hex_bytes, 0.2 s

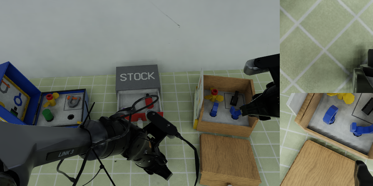R 249 429 330, -12 88 45, 97 0 24, 20. L 14 564 274, 24 94 24, 69 0 -72, 22. Camera 581, -3 74 67, 100 4 0

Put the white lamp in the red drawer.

800800800800800800CE97FE8027FD7FF807809DC8
